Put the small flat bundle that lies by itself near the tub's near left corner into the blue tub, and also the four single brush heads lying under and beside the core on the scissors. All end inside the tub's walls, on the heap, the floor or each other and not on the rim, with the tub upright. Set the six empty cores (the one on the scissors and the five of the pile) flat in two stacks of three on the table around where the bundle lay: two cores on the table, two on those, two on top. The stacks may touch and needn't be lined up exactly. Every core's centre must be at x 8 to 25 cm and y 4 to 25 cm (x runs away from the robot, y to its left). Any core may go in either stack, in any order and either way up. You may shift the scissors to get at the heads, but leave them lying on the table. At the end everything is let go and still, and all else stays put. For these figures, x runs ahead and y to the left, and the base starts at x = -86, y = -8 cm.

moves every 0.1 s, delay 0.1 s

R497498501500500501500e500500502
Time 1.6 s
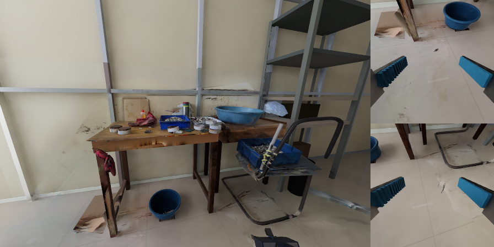C513 R603690380502568573600498499092e609647255 L393705361499569572600499502091e390650235 E500513

R495495503499502504500e501498506 L503500500
R484490506498503509500e500497512 L503500500
R473484508497503513500e500495518 L502500500
R463477508495503517500e499493523 L503500500
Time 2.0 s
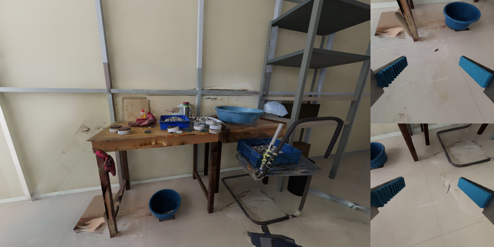C513 R596687382496570572600509497092e608646259 L393705361499569572600499502091e390650235 E500513

R453471506493503519500e499490528 L502500500
R445466502492502520500e499488532
R439461496490500520500e498485534
R435457487487498519500e498481537
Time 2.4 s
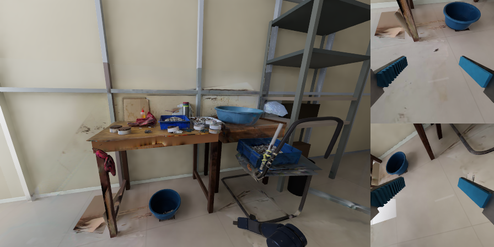C513 R573674383477574563593537490092e607642271 L393705361499569572600499502091e390650235 E500513

R435455477485496517500e498478538
R439454467483494513500e497475538
R446455457482492508500e497471538
R456458449482491503500e497469536
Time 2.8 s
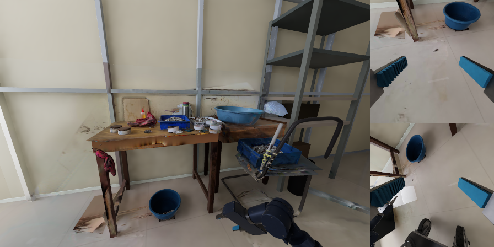C513 R545655370456580541583553484092e605632287 L393705361499569572600499502091e390650235 E500513

R470463444483492498500e497468533
R484468442484492493500e497467530
R498473443486492489500e497466527
R510476447489493485500e497466524
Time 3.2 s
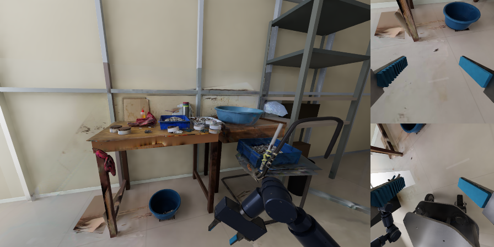C513 R533640344458590514588544481092e603618301 L393705361499569572600499502091e390650235 E500513

R520479454492494483500e497467521
R526482463494495483500e498469517
R529484471496496483500e499472514
R529485478499497484500e499475511
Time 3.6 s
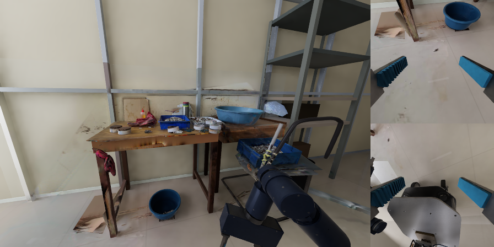C513 R542632325482598500597518485092e601605309 L393705361499569572600499502091e390650235 E500513

R526487485500498487500e499480508
R520490491500499490500e500486505
R512494496500500494500e500492503
R505498499e501498501
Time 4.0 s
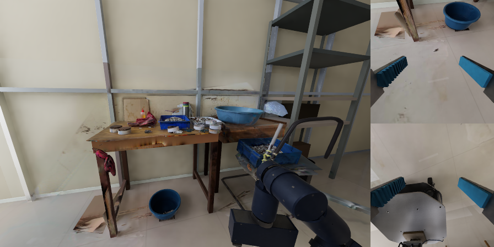C513 R551628319500600500599500487092e600597312 L393705361499569572600499502091e390650235 E500513

hold
hold
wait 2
R501479500500500501484 L500480493
R500463500501499505484 L499460486
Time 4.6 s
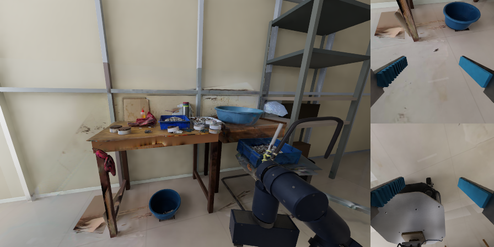C513 R552626319501600500599499487086e600595312 L393704360500569572600499502091e390649234 E500513

R499471500500499501495 L499472491
R501473500500500502500 L499472490
R501476500500500499500 L500478493
R501472501501500501500 L499473491
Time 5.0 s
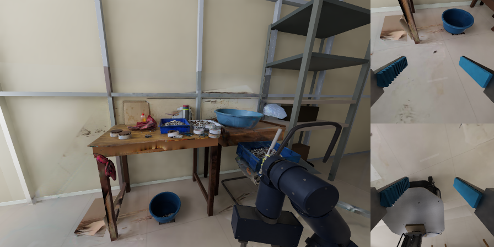C513 R554624319498600501599502488076e600597312 L395701356500569572600498502091e392650230 E500513

R500475500500500498500 L499478493
R500472500500500502500 L500472490
R500475500499500498500 L500478493
R501472501500501501500 L499472491
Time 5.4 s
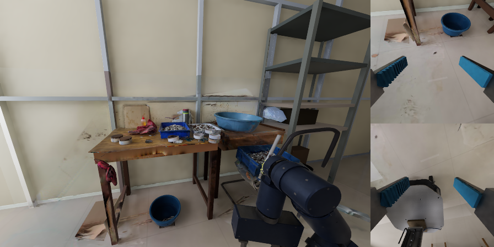C513 R554622319497600501599503488076e600595312 L395699352500569572600498502091e392648226 E500513

R500474500500500498500 L499478493
R501472500500500501500 L499472490
R500476500499500499500 L499478493
R501486501499500496500 L500492497
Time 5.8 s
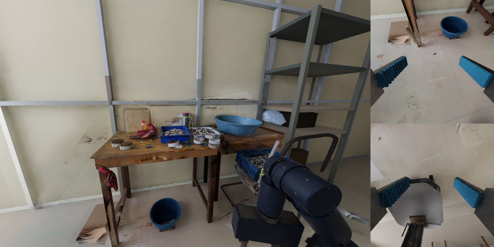C513 R556621320497600501599503487076e602595312 L397699352501569572600498501091e393648226 E500513

R500479500501500501500 L499478493
R500478500500500500500 L499478493
R500472500500500502500 L499472490
R501475500500500499500 L500478493
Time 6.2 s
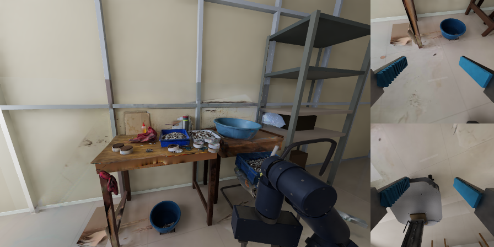C512 R553621315498600501599502488076e598594308 L393699343500569572600498502091e390646217 E500513

R501473500500500501500 L499472490
R500475500499500498500 L500478493
R500472501500500502500 L499473491
R500475501500500498500 L499478493
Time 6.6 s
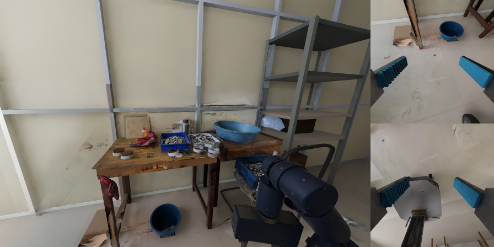C513 R555621317497600501599503488076e601594310 L395699341500569572600498502091e393646216 E500513

R501473500501500501500 L499472490
R501476500500500499500 L499478493
R501486500499500497500 L500492497
R500479500500500502500 L499477493
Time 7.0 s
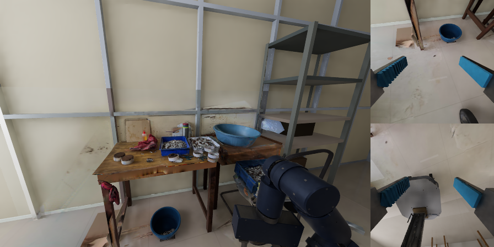C513 R554621316499600501599502487076e600594309 L394701339501569572600498501091e391645213 E500513

R500478500500500500500 L499478494
R500472500500500501500 L500472490
R500476500499500498500 L499478493
R501472501500500501500 L499473490
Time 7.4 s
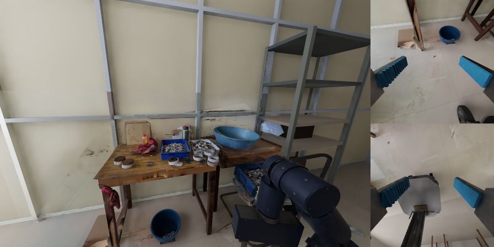C512 R555619320498600501599502488076e601593313 L394698337500569572600498502091e393643211 E500513

R501475500500500499500 L499478493
R501472500501500502500 L499472490
R500475500500500498500 L499477493
R500473501500501501500 L499472490
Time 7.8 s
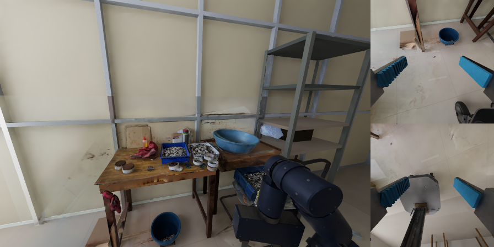C513 R552624317497600501599503487076e598598310 L391704335501569572600498500091e388647209 E500513

R500476500499500499500 L499478493
R501486500499500497500 L500493497
R500479500501500502500 L499478493
R500478500500500499500 L499478494
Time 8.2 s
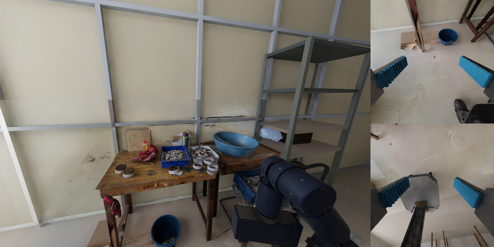C513 R555621318498600501599502488076e600594311 L393701329500569572600498502091e393642204 E500513

R501472501500500501500 L499472490
R501475500499500499500 L499478493
R500472500500500501500 L499473490
R500475500500500498500 L500477493
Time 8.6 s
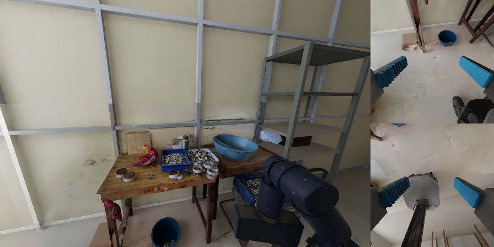C513 R558618317497600501599503487076e604592310 L396698327500569572600499501091e395638202 E500513

R501472500501500501500 L500472490
R500475500499500498500 L499478493
R500472501500500502500 L499473490
R500476500500500499500 L499478493
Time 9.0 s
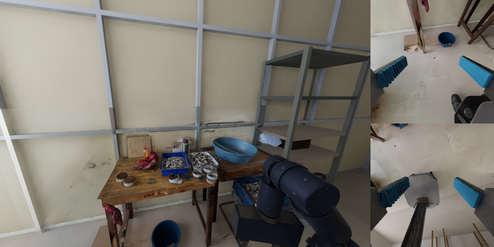C512 R556621319497600501599503488076e602595312 L394701323500569572600499502091e395640198 E500513

R501486500499500496500 L500492497
R501495500 L500497500
hold
hold
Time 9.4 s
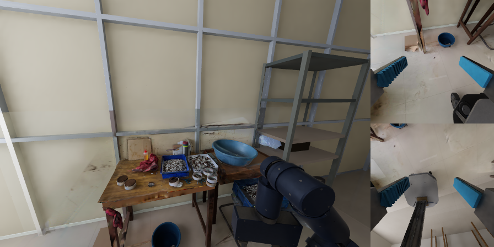C513 R555625316500600501599500487076e600598309 L393707322501569572600499500091e392642197 E499514

hold
E310683
E310683
E353640
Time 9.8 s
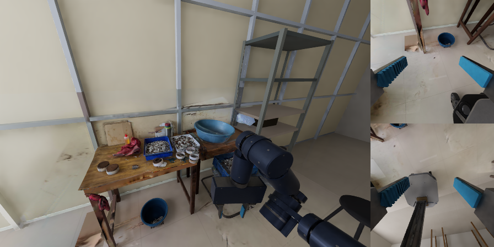C521 R540621327500600501600500502076e586594326 L379703307490569571599499515091e398638183 E488525

E423570
E480517
hold
hold
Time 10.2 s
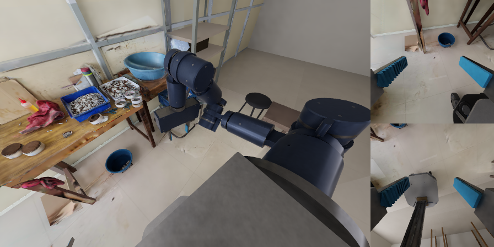C549 R497609327500600500586500550076e537582348 L365690232457569557579499561091e440626133 E462550

B505502502
B510503503
B514505505
B517507505
B518508505
B519508506
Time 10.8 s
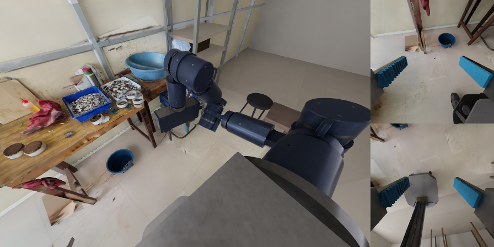C549 R492611328500600500587500550076e533584349 L360692233457569558579499561091e436628134 E462550

B519508506
B519508505
B519508505
B519508505
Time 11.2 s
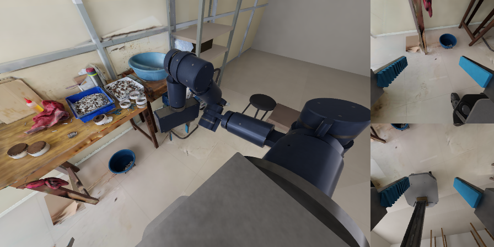C549 R496611329500600500586500552076e536584351 L365693232456569557578499562091e443628134 E462550

B519509506
B519509506
B519509506
B519508506
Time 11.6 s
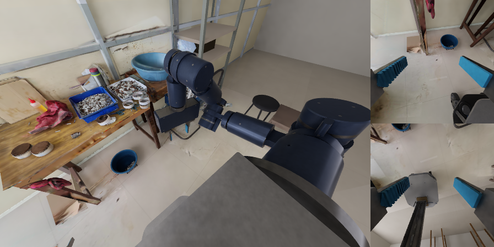C549 R494610330500600500586500551076e534583352 L362691234456569557579499562091e439627135 E462550

B519508505
B519508505
B519508505
B519508506
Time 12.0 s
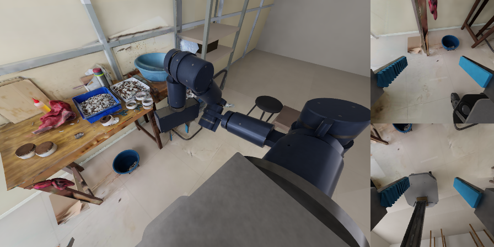C550 R495616331500600500586500552076e535589353 L365698234456569557578499562091e442633136 E462550

B519508506
B519508506
B519508506
B519508505
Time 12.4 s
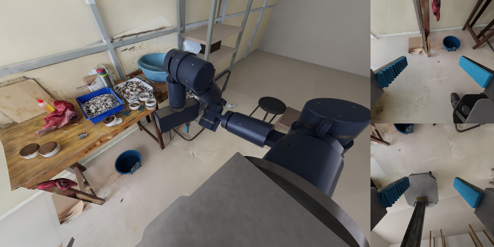C549 R492611329500600500586500552076e532583351 L362692232456569557578499562091e439628134 E462550

B519508505
B519508505
B519509506
B519509506
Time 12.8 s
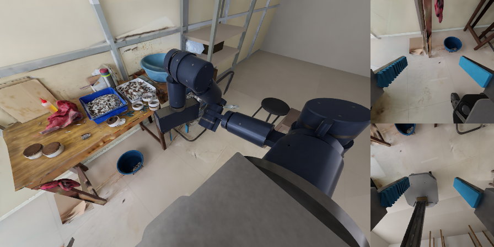C549 R494612329500600500586500551076e534584350 L363693233456569557579499562091e440629134 E462550

B519509506
B519508506
B519508505
B519508505
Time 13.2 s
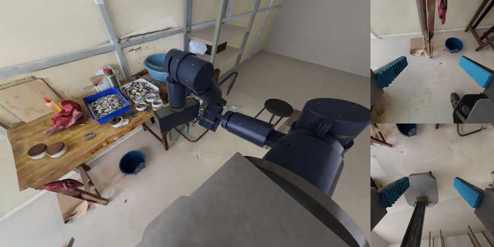C549 R493613330500600500586500551076e533585352 L361694235456569557579499561091e438630136 E462550

B518508505
B518508506
B519508506
B519508506
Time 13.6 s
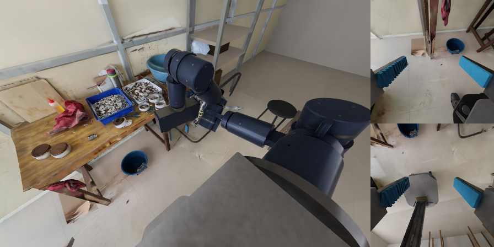C549 R494612328500600500586500551076e534585349 L363693231456569557578499562091e440629132 E462550

B519508505
B519508505
B519508505
B519508505
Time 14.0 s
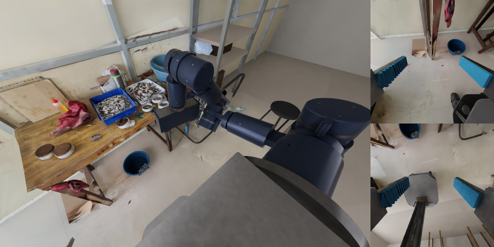C550 R492612328500600500586500551076e532585349 L361694232456569557579499562091e437629133 E462550

B519508506
B519508506
B519508506
B519508506
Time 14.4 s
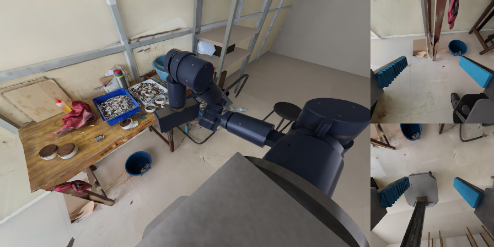C549 R495608328500600500586500552076e535581350 L364689231456569557578499562091e442625133 E462550

B519508505
B519509505
B519509505
B519509506
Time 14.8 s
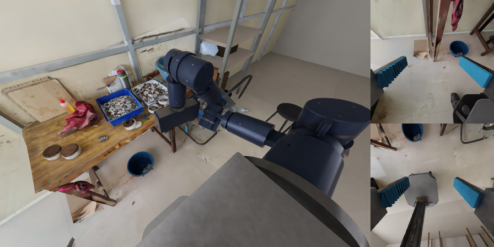C549 R493609331500600500586500551076e533581353 L362690234456569557578499562091e440626136 E462550

B519508506
B519508506
B519508506
B519508505
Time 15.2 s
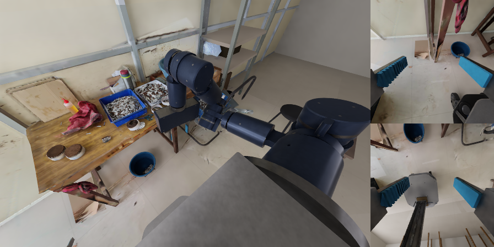C548 R491609328500600500586500551076e531582350 L360690232456569557578499562091e437626133 E462550

B519508505
B519508505
B519508506
B519508506
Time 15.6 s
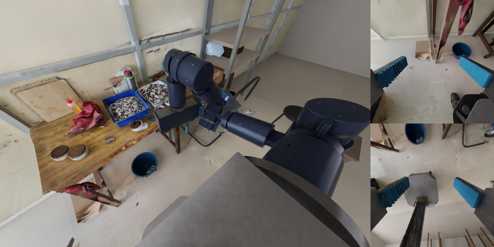C549 R489611328500600500586500551076e529583350 L358692232456569557578499562091e435628133 E462550

B519508506
B519508506
B519508505
B519508505
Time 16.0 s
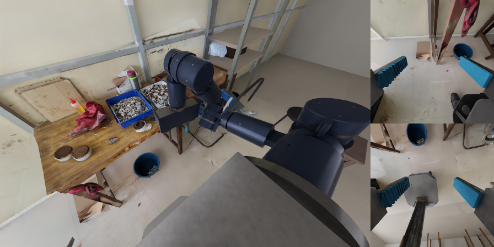C549 R491613330500600500586500551076e531586352 L359695234456569557579499562091e436630135 E462550

B519508506
B519508506
B519508506
B519508505
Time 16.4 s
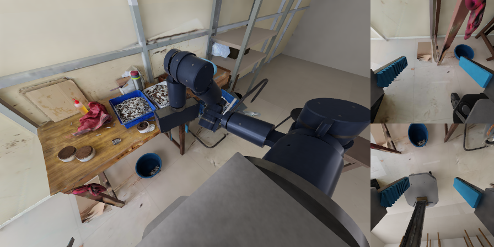C549 R492614328500600500587500550076e533587349 L360695234457569558579499561091e435631134 E462550

B519508505
B519508505
B519508506
B519508506
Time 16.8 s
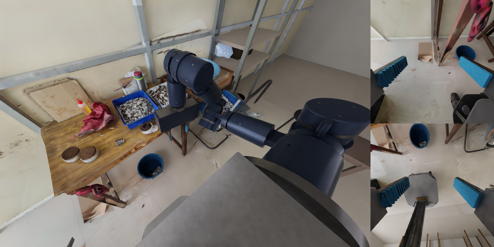C549 R495612330500600500586500551076e535585352 L363694235456569557579499561091e439629136 E462550

B519508506
B519508506
B519508505
B519508505
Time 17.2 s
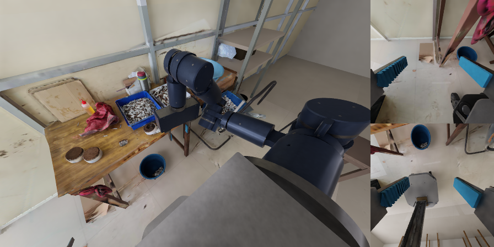C549 R496612329500600500585500552076e536584351 L366693232455569557578499563091e444629134 E462550

B519508505
B519508506
B519508506
B519508506
